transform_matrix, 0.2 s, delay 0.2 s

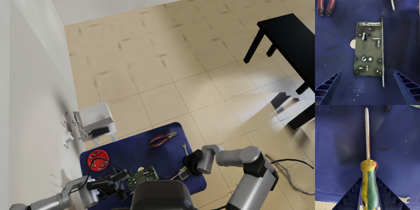R 324 -186 43, 2 27 -96, 79 58 18, 30. L 247 148 106, 27 -53 -81, -90 -45 0, 103. Camera 50 -15 1295, 49 -1 -87, -3 -100 0
right matrix: -0.610 0.792 0.022 0.324 0.766 0.583 0.271 -0.186 0.201 0.182 -0.962 0.043; gripper: 0.030
left matrix: 0.358 -0.895 0.265 0.247 -0.722 -0.446 -0.529 0.148 0.592 -0.002 -0.806 0.106; gripper: 0.103

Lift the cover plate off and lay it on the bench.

right matrix: -0.568 0.806 0.166 0.344 0.822 0.565 0.072 -0.137 -0.036 0.177 -0.983 0.088; gripper: 0.000
